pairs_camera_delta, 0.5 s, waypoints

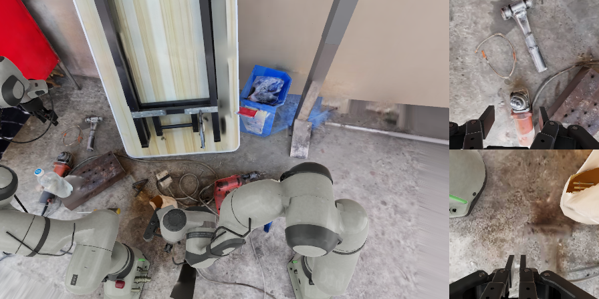R -213 367 1100, -20 44 88, 32 -82 48, 11. L -796 -126 1215, 2 51 86, 95 25 -17, 60. Camera 1240, -1 -51 -86

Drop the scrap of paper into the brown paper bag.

R: position x=-43 y=-99 z=+8 rotation rx=+2.3 ry=-3.7 rz=+7.0 grip=-11 | L: position x=+0 y=+0 z=+0 grip=+1
